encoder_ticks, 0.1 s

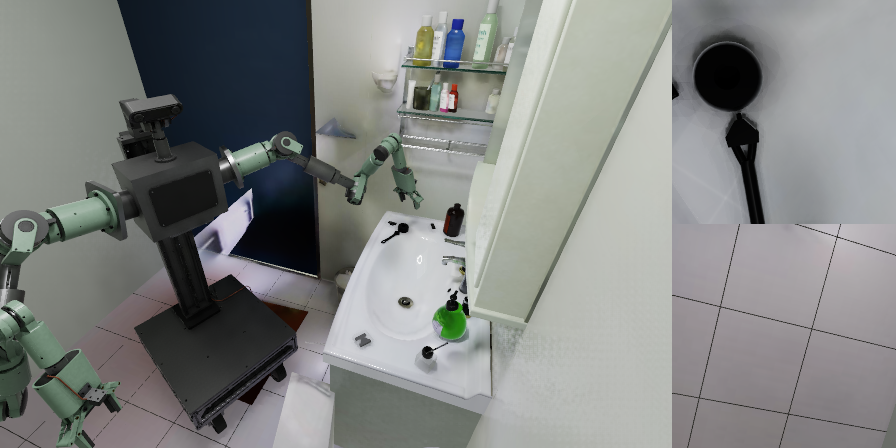R joints 128 -60 -71 -118 46 142 -15, 507 -447 103, 29 3 -96, 63 -76 16, 75. L joints 56 48 -102 -101 -27 135 -80, 490 788 163, 11 34 -93, 98 -19 5, 73. Torso joints 507. Base. Camera 1149 -346 927, -58 59 -56, 71 70 0
3510,1366,1238,708,2572,3662,1874,75,2686,2592,882,904,1746,3579,1135,73,507,0,0,2048

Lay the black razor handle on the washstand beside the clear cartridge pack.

3510,1366,1238,708,2572,3662,1874,75,2667,2640,868,906,1748,3656,1049,75,507,0,0,2048
